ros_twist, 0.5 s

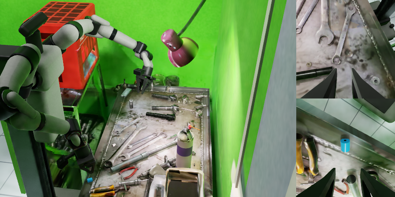R 230 -189 69, 19 11 -98, -49 87 0, 35. L 353 330 142, -21 -56 -80, -94 35 0, 21. Camera 628 -1183 1077, -13 83 -54, 99 15 0

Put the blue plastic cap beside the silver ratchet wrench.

right_twist: {linear: {x: -0.005, y: -0.003, z: -0.002}, angular: {x: -0.01, y: 0.01, z: 0.01}}
right_gripper: {position: 0.036}
left_twist: {linear: {x: 0.000, y: 0.000, z: 0.000}, angular: {x: 0.00, y: 0.00, z: 0.00}}
left_gripper: {position: 0.022}
